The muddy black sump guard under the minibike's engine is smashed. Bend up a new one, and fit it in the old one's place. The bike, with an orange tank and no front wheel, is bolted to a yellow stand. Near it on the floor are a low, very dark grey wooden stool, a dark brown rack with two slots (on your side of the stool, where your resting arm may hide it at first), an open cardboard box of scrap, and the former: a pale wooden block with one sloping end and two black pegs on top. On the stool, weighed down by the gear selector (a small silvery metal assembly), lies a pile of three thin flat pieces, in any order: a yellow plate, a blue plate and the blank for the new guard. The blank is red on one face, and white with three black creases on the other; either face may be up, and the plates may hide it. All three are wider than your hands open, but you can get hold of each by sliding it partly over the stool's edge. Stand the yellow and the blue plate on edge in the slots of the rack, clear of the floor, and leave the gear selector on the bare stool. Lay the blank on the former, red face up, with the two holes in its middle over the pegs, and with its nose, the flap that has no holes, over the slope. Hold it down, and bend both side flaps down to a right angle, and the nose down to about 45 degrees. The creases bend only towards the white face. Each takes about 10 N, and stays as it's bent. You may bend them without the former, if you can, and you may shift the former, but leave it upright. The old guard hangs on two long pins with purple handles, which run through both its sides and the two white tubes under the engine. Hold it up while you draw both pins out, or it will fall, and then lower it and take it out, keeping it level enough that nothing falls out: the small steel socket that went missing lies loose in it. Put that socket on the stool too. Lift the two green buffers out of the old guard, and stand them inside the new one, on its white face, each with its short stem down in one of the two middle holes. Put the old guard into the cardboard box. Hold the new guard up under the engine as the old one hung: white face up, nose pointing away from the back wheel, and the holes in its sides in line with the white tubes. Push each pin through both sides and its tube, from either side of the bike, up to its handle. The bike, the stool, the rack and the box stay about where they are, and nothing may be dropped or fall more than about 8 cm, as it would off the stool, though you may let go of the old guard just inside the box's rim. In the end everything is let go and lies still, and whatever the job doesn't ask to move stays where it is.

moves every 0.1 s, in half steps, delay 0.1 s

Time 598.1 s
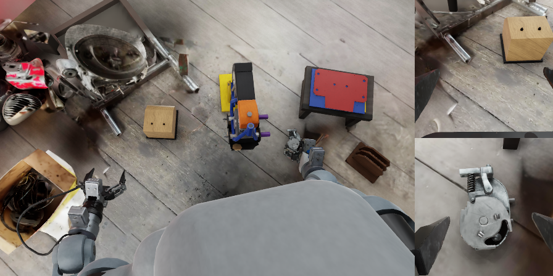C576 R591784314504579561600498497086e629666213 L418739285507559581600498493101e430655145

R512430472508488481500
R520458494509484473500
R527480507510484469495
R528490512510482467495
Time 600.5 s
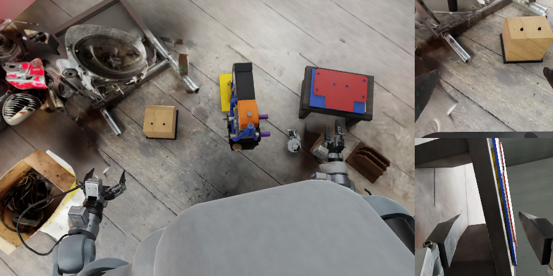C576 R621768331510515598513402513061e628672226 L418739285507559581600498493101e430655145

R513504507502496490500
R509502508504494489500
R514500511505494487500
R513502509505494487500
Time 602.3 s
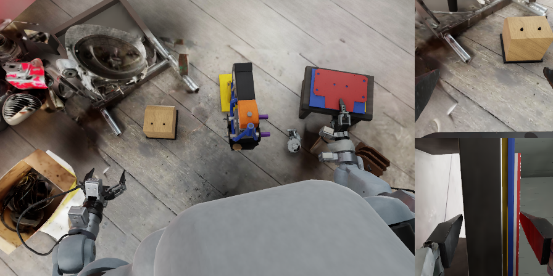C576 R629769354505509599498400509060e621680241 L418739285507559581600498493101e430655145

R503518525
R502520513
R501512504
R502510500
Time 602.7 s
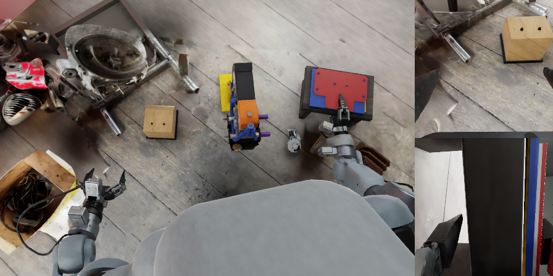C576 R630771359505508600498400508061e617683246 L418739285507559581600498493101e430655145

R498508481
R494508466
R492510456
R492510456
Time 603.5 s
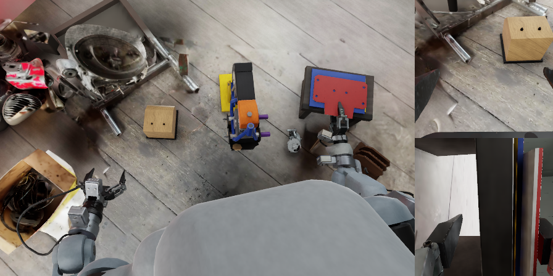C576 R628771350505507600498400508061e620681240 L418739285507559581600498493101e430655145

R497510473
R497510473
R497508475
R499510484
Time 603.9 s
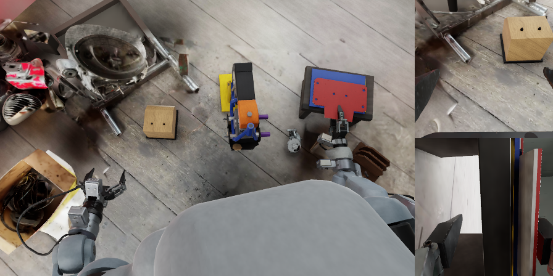C576 R627771346505507600498400508061e620681238 L418739285507559581600498493101e430655145

R500510488
R502498492
R502488492
R501490494
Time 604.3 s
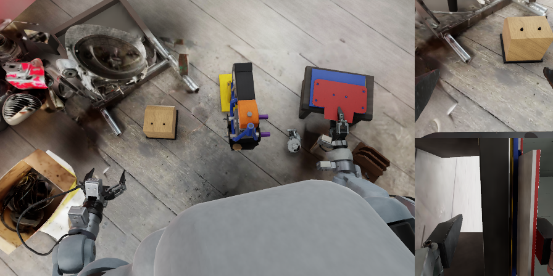C576 R627770344505509599498400509061e622679237 L418739285507559581600498493101e430655145

R498496498
hold
hold
hold
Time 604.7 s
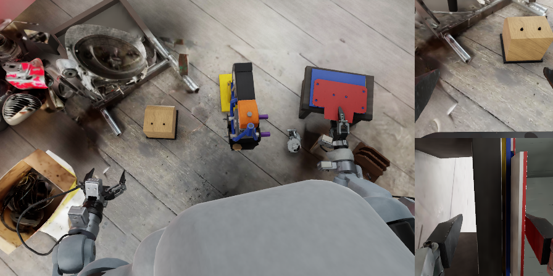C576 R627770344505509599498400509060e623678236 L418739285507559581600498493101e430655145

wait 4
R497498483504500501500
R494496468506500501500
R493502464506500501500
R494494470506500499487
R494484476506500499487
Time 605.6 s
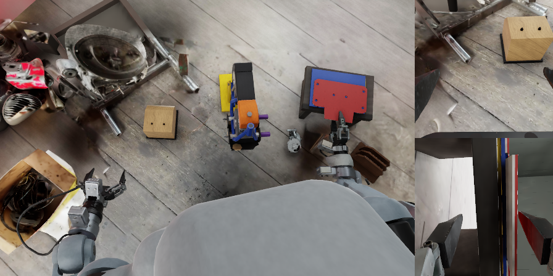C576 R626769339505505600498400505059e622679234 L418739285507559581600498493101e430655145

R496476487506500499474
R498470498506500499480
R502478502504500501460
R502492500502500500466
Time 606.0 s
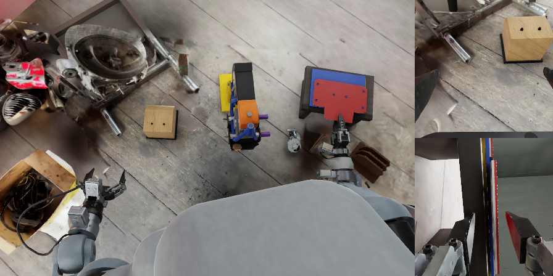C576 R626765337506501600498400501028e623678232 L418739285507559581600498493101e430655145

R500498500502500500478e495504495
hold
hold
hold
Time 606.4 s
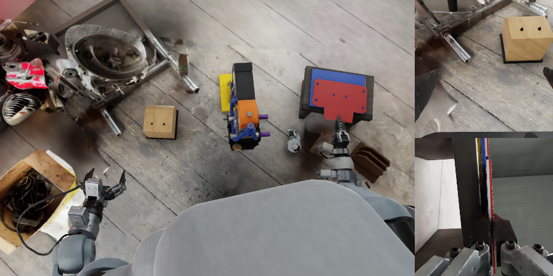C576 R626764337506500600498400500004e623678231 L418739285507559581600498493101e430655145

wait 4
Le475484503
Le449470508
L503502496e437462512
L505504495e438462514
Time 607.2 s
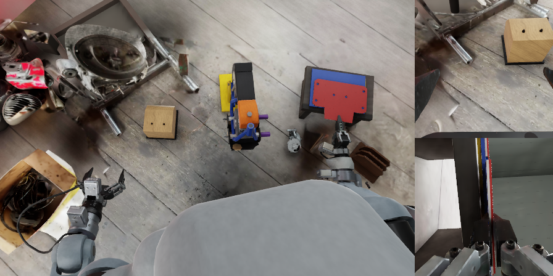C576 R626764337506500600498400500004e623678231 L417738286506558581600498494101e424652146

L507504497e439462519
L507504497e439462523
L505504495e440462525
L505504495e441462529
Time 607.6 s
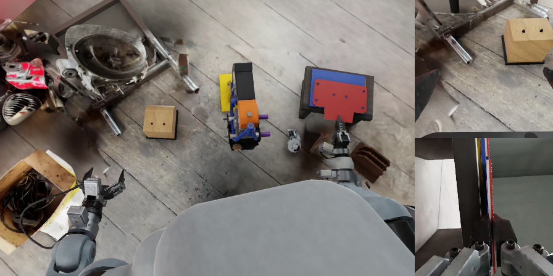C576 R626764337506500600498400500004e623678231 L417738286506558581600498494101e412644150

L505504495e443464532
L505504497e456472528
L505504495
L505502497
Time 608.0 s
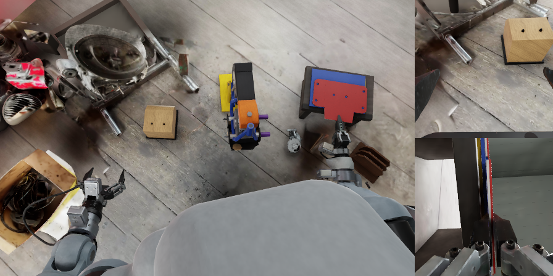C576 R626764337506500600498400500004e623678231 L417739286506558581600498493101e402639155

L503502496
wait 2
R495472493500498502497 L515496515507502503495
R492444488499498504497 L529492530515504509495
R494454489 L524496523511502506500
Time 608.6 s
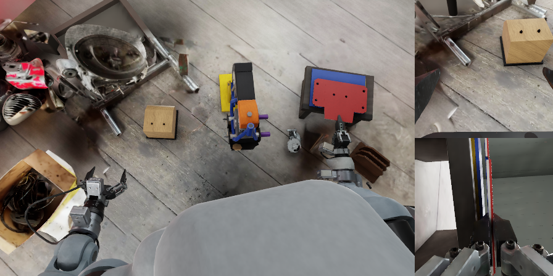C576 R625761336505500600499400500004e625675230 L419738287506556583600501492099e402640156

R477458504498496512497 L520498520509502504494
R464450515496496522497 L522494525513502507495
R465438524497496524497 L523494527513502507500
R457440522497494526497 L526496525513502507494
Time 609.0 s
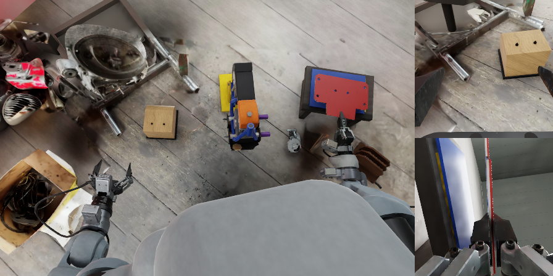C576 R622751338504502600508400502004e634666228 L424737292505549587599507490093e405646156

R455442522495492527497 L523494527513502509495
R457442524495494526497 L524494525513502507500
R457442524495494526497e523458498 L523492527513502507495
R455442524495492526497e520460500 L525496527513502507495
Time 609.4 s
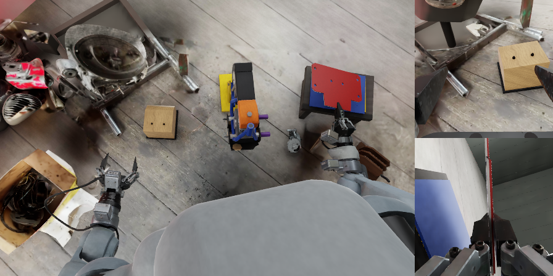C576 R614740342499506600526404506004e640656229 L429736297504541591598513489087e408653157

R461442523497494524497 L525494527513502507500
R459442524497494526497 L523496527513502507494
R457442524495494527497 L523494527513502507495
R457442524497494524497 L524496525513502507500
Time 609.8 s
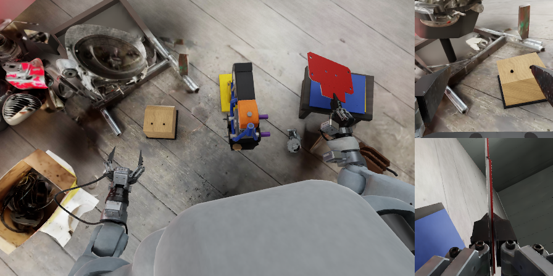C576 R605727347494509599545411511004e644647231 L434734303504532595597521489080e413660159

R455442524497494526497 L524494525513502507495
R455442524495492527497 L526496525513502509495
R457440524495492524497 L524494525513502509500
R457442522495494524497 L524496523513504507494
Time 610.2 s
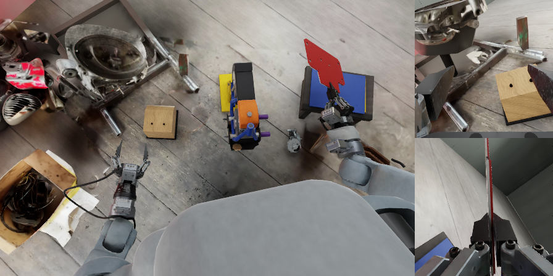C576 R599717352489510599558420515004e647640234 L439733307504524597596527489075e417666161

R455442522497494526497 L526494523513504507495
R455444522497492526497 L524496523511502506500
R457444524495492526497 L524496523513502507495
R455442524495492526497 L524494523513502507500
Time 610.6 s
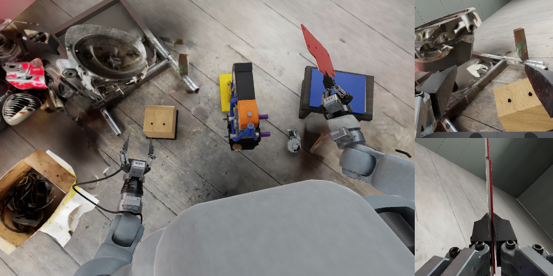C576 R591706356484511598571432519004e649633239 L444732311506516599594533489069e420672164

R455442524497492524497e504470521 L524496521511502506500
R453444519497494526497e502474519 L526494521513502509495
R451444519495494527497 L528494522515502509500
R452450517495492524497 L525496519513502507500
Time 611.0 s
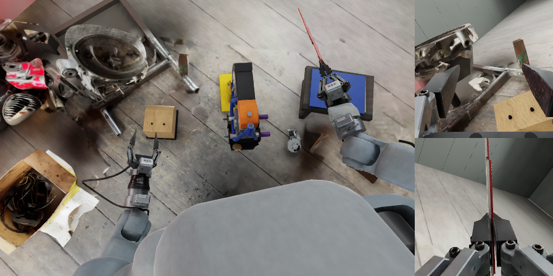C576 R583694362478510597583449524004e650626245 L450730316507505600591540491063e425678168

R450452515495494526497 L527496520513504507495
R444452514492494531497 L530496522515504509495
R451456511495494524497 L523498517511502506500
R448458506495494524497e500516490 L525496517513502507495
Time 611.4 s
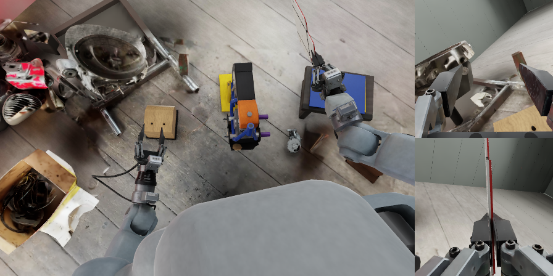C576 R575686364474511596589465528004e650623247 L455729319510498600589545493058e429682172

R438464502492496533497 L533492519517504509500
R455472501495498524497 L524498515509502506500e501516527
R454476497495498524497e496530489 L524498515511502506500e498516530
R440480492490496531497e492542486 L535494517516504511500
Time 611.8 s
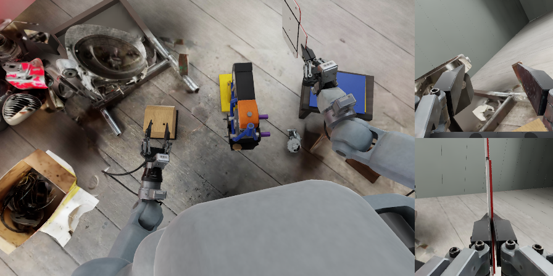C576 R566681365470510595593482531004e650630243 L460727322512489599586550495054e432687176

R422482483487494536497 L543494521518504512493
R422486481487496536497 L541494520518504510493
R450492486491498523497 L522498512511502506494e493512533
R451496482492498521497 L522500510509502506495e485508534
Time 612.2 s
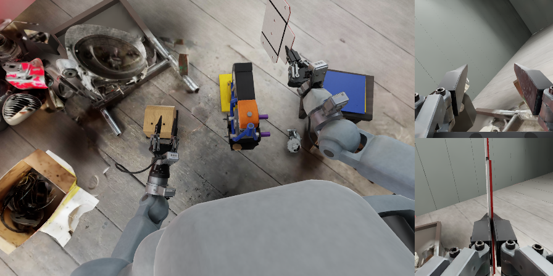C576 R554679362466512593594506533004e647640240 L468725325515478596582557500048e435691183

R440506474487498526497 L533496510512504511500
R446506475490498522497 L528496512511504508500
R448506476492498521497e474556479 L524496511511504506495
R443516468487500524497 L528494512513504507500e494512542
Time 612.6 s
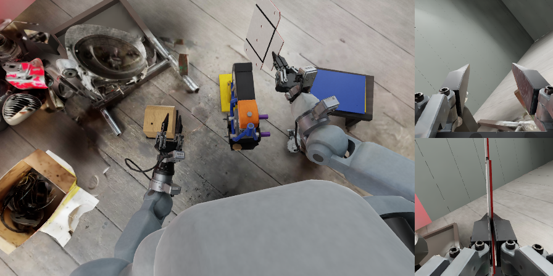C576 R545681358464513593592524532004e643651236 L473724326520471594578562503043e434693190

R445516469487498524497 L528496512511502506500e490510543
R445514469487498524497 L531496510513504509500
R439518466487500526497 L531496510512504511500
R443518466488500522497 L528498514511502508500
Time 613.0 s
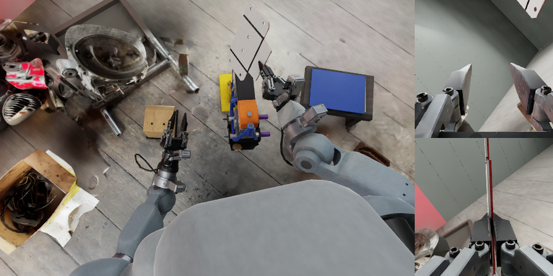C576 R536685352462516591587540529004e638660232 L478723328523464590575565507040e433695197

R443516466488498522497 L528496512513502507493e497508544
R443516468489498524497 L528496512513502507493e492506549
R445516469490498522497e460542474 L531498510511504508495
R469510482493500513497 L517500507505504505500
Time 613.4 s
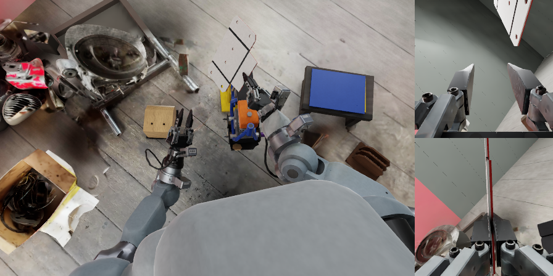C576 R525689346460518590579556524004e631669228 L484722330526457587572568512034e434696204

R474508485494500511497 L513498507505502505500
R473508482494500511497 L513496507507502505500
R473510482494498511497 L513498507506500503500
R478506488496498509497 L511498506504500503500e493500525
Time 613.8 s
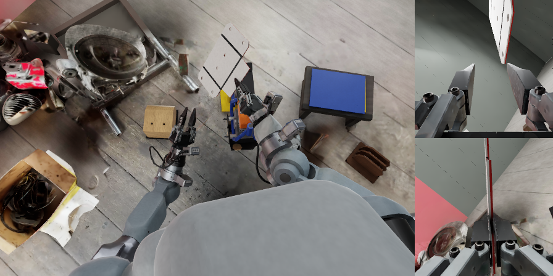C576 R520691343458519589574564521004e626674225 L487721331529454584570570514034e434697208

R482506488497500507497 L511498504504502503500e491498525
R484504489497500507497 L510498502506502503500
R485504491497500507497 L506500503
R485504491497498506497 L509500504502500502500
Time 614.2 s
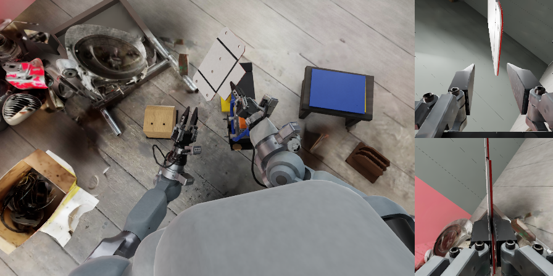C576 R517693341458519589571568519004e624676224 L488721331530453583569570515034e434697211

R483504491497498506497 L509498504504502503500
R487500491 L507498503
R491498494 L503498505
R494496497
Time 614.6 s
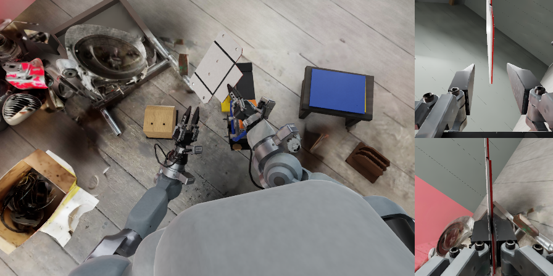C576 R516694340457520588570569518004e623677223 L489721331531452582568571516034e435697213

R496496499
R496496499
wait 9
L508488524
L514476543
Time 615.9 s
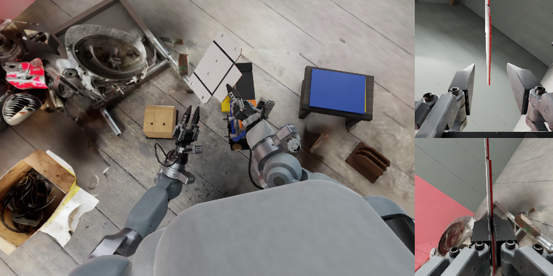C576 R515693340457520588569569519004e623677223 L490721332531452582568571515034e435698213

L512470543
L505474536
L504482531
L505480527e491498525
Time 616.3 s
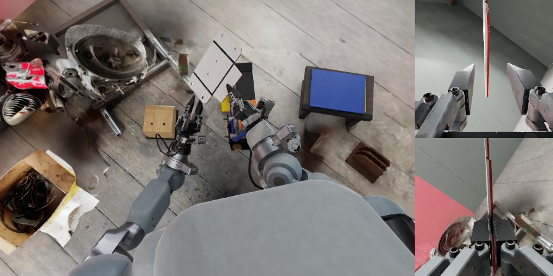C576 R515693340457520588569570519004e623677223 L493717340532452582569571515034e436698217

L504484523e490496522
L506490513
L505488517
L508484524
